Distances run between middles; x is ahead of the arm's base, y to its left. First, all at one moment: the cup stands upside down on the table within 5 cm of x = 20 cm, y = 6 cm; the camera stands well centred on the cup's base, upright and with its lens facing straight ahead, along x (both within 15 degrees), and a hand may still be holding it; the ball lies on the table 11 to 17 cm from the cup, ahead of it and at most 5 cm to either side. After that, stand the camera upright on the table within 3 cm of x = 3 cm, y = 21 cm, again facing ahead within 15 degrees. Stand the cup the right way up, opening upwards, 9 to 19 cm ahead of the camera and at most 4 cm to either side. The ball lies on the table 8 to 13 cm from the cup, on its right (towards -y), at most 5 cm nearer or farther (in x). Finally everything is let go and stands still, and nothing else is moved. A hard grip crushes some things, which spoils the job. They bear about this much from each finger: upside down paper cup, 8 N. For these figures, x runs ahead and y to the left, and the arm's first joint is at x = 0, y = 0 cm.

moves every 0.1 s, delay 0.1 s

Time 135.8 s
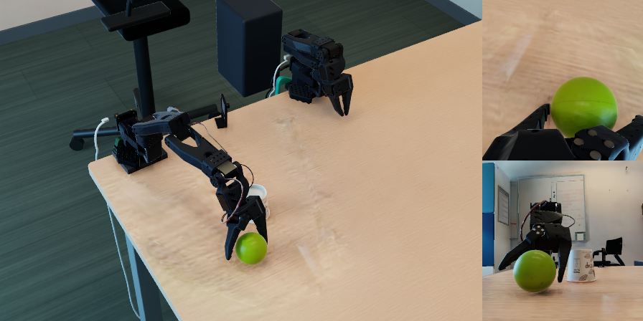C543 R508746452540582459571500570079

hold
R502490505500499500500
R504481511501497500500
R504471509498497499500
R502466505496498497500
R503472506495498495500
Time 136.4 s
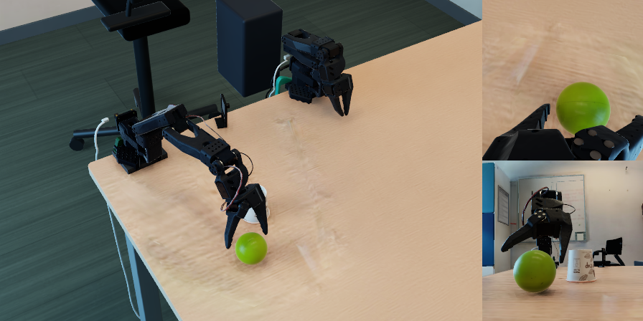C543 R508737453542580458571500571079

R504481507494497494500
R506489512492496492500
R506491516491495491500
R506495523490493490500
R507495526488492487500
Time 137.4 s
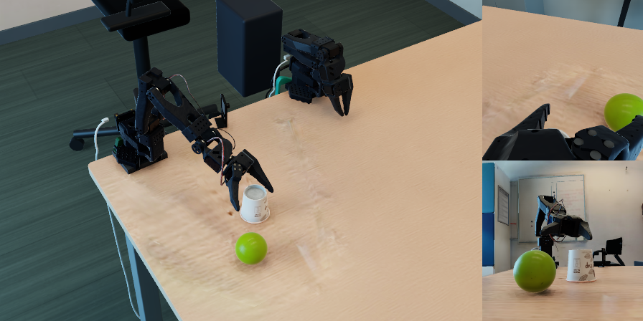C543 R512729473578538450554500584079

R503505520495493492500
R502508513497496496500
R501511508499497499500
R501506504
R501503503
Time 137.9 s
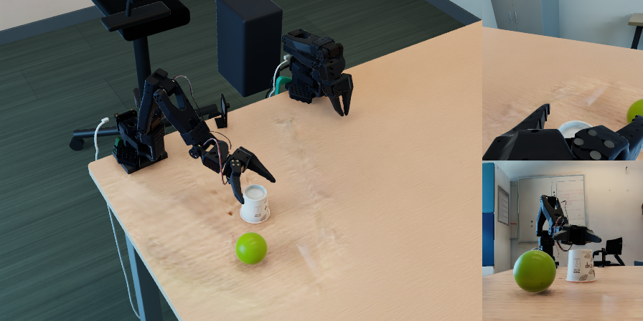C543 R513730479585524453548499588079

R501500503
R501502503
R501501503
R501501503
R501501502
hold
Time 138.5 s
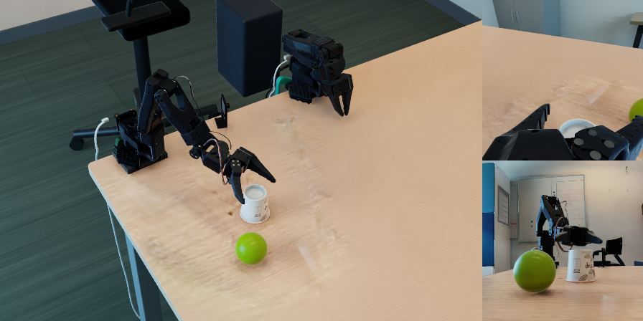C543 R513730480586524454547499588079

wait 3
R501509500
R502516499499500499500
R501525500
R501526500
R500521500500500500496
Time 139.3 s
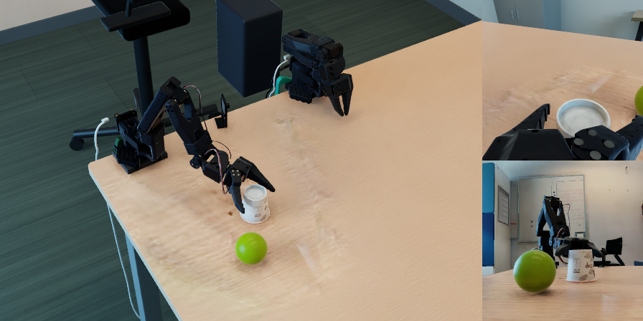C543 R513739480586524454547499588079

R500514500
R501505499500500499495
R501501499500500500495
R501498498499500499495
R501499498500501499495
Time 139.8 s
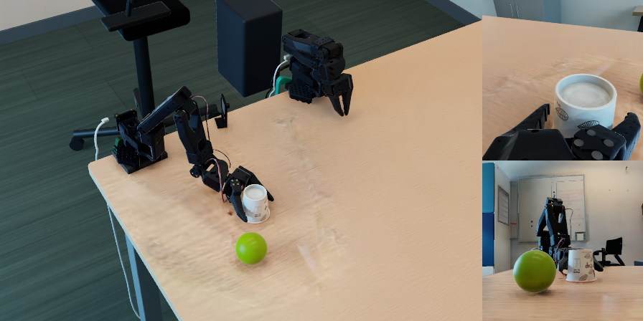C543 R513744480586525455547499588072

R500498496500501499495
R498498494499502500495
R498499495499502500495
R499499497500501500495
R499499497500501500495
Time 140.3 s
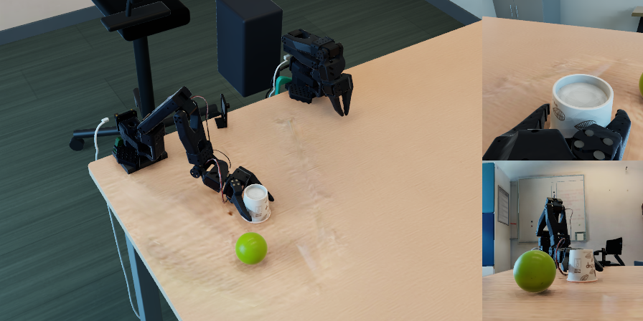C543 R513744480585524454547499588064

R499500497500501500495
R499499497500501499495
R499499497500501500495
R500499498500501500495
R500499499500500500495
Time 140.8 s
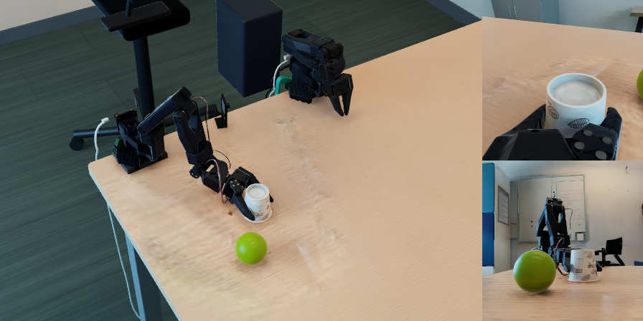C543 R513744480585524454548499588057

R499500499500501500495
R500500499500500499495
R500500499500500500508
R499494501
R498489501501500502500
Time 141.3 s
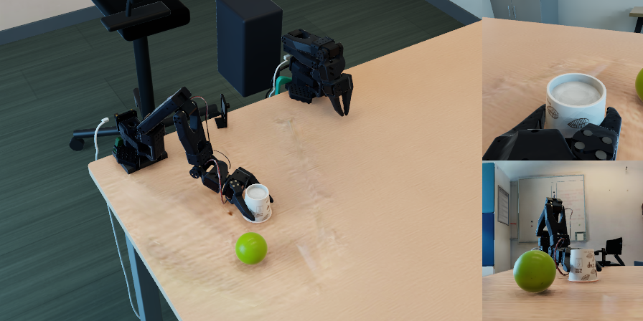C543 R513743479585523453548499587057

R495487502
R492489502
R487493503499501500500
R482494504499502499500
R476497506499503499500
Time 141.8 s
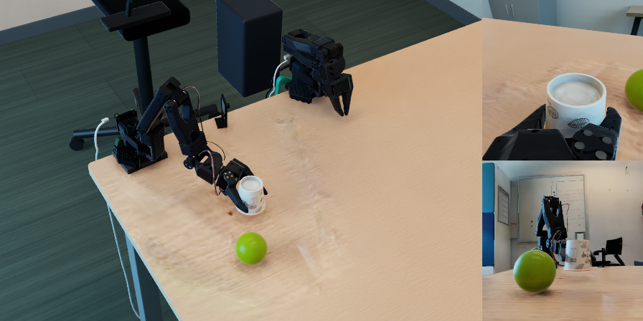C543 R508739480584526452550500587057

R472498506499504499500
R476503505500503500500
R483506504500502500500
R491511502
R497514501500501501500
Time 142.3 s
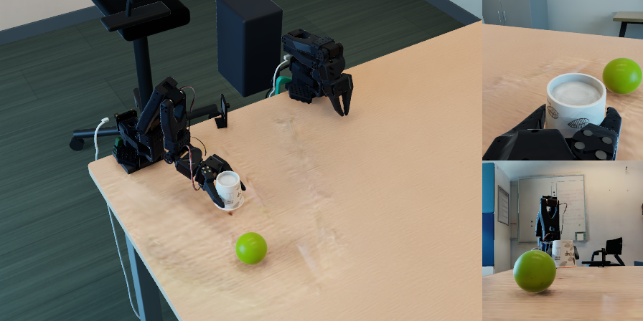C543 R498739482582523447554500584057

R499511501
R500508500
R500505500500500500520
R500502501500500500520
R499500500500500500513
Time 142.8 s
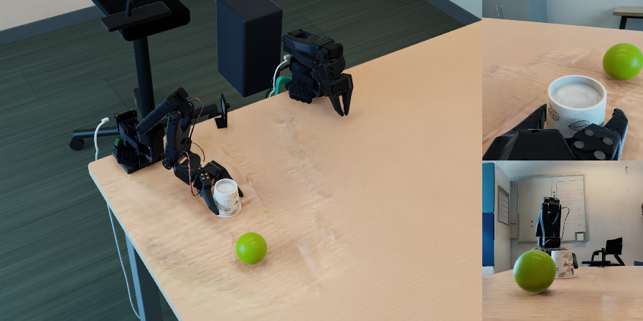C543 R497744483581524447555500584068

hold
hold
hold
hold
hold
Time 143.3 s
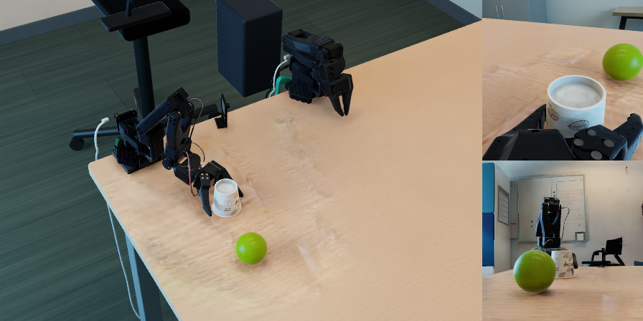C543 R497744483581524447555500584075

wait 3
R502496504500498501500
R503491507501497502500
R502483506
R501477504
R500474503
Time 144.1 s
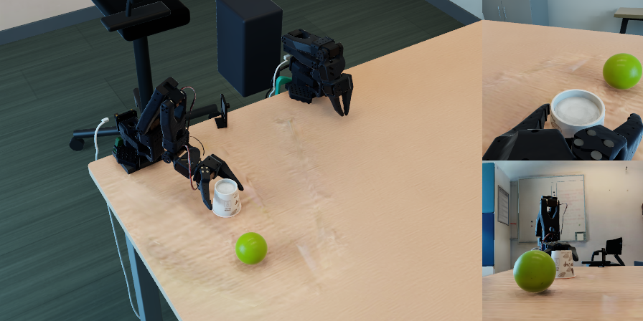C543 R497738483582525448554500584075

R499475503499499500500
R500481508498496503500
R500486512498494506500
R499493517498492509500
R499496520497489511500
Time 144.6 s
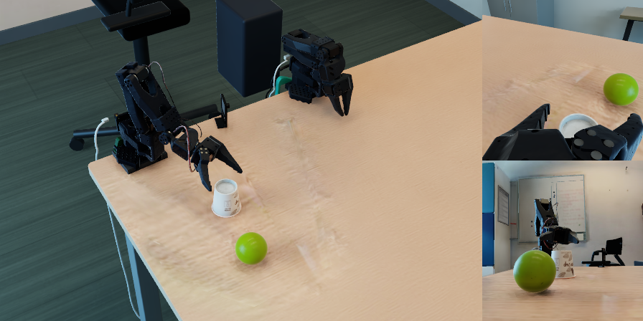C543 R496729487582530452549505587076

R499497524496487513495
R500495526495484514495
R499495530494480517495
R498495534493476518495
R496495542490469521495
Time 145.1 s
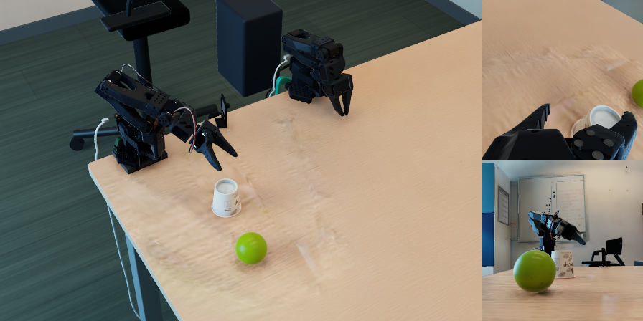C543 R495729500580554473517523596070

R494497548489462526495
R495496549487459525495
R494498548486457524495
R492499548486456524495
R492500547485456523495
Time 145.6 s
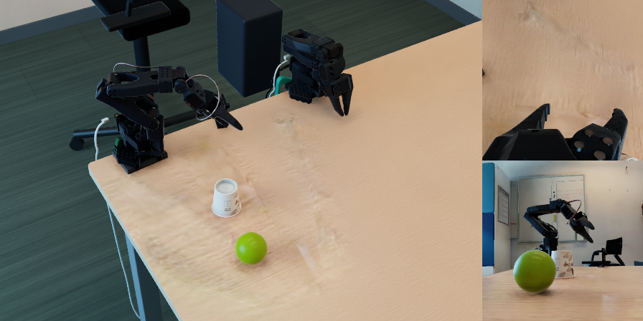C543 R492726524556583508438535571061

R492499545485456521495
R491499544484457520495
R492500538486463517495
R493500533488469515495
R494502524490478512495
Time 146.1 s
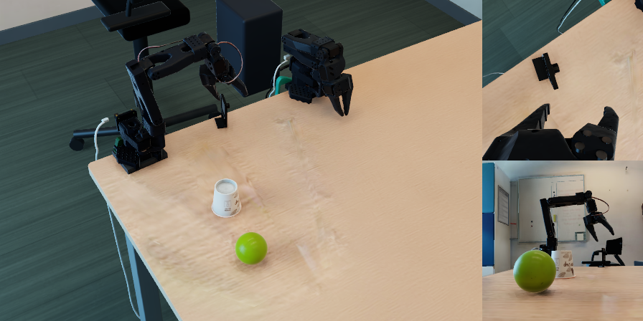C543 R489725546516598511401516499053

R495504517492484510495
R496506509494490508495
R496508504495495506495
R496504502497498504495
R497501501498499502495
